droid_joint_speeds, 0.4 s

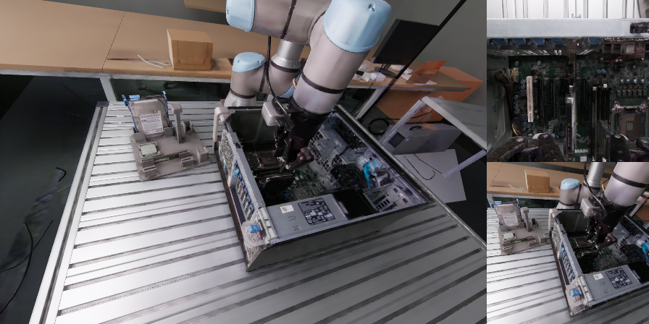R joints 67 -91 115 -111 -90 -112, 458 -50 162, -5 1 -100, -100 1 5, 45. Camera 722 -295 496, -60 32 -73, 29 94 18

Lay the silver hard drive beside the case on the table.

[-0.37, -0.41, 0.04, 0.34, -0.01, -0.48, 0.50]
